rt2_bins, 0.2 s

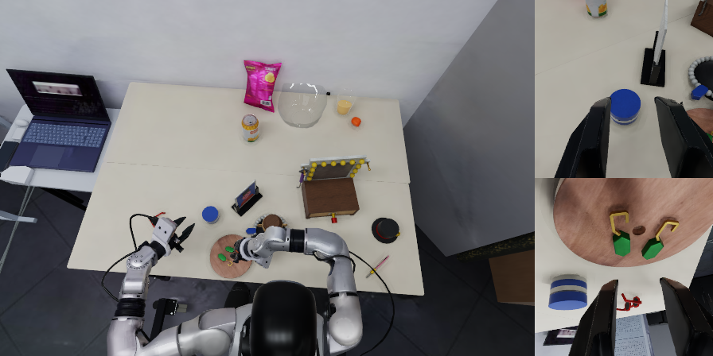R 201 147 75, 5 54 -84, -96 27 11, 30. L 256 283 174, 77 -47 -42, -52 -85 0, 31. Camera 56 42 1001, 40 2 -92, 7 -100 1

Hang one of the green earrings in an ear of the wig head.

0 130 127 124 124 122 132 159 128 128 128 128 128 128 154
